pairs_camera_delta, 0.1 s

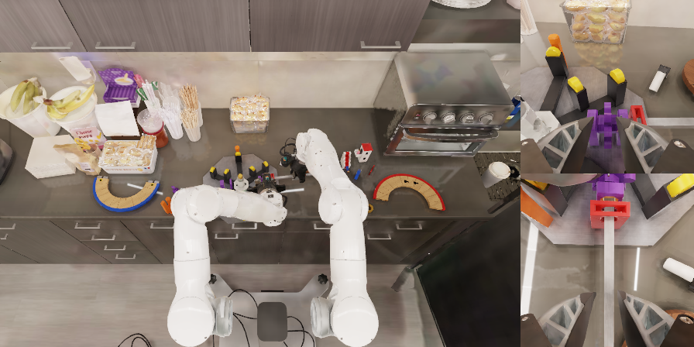R 136 8 1362, -18 45 88, -12 -89 43, 21. L 15 22 1340, -10 -40 91, 99 -10 7, 23. Camera 1234, -1 -51 -86

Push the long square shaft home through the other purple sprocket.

R: position x=+20 y=-15 z=-21 rotation rx=+1.6 ry=-1.1 rz=+1.1 grip=+1 | L: position x=+2 y=+4 z=-30 rotation rx=-0.9 ry=+0.3 rz=-0.6 grip=+7
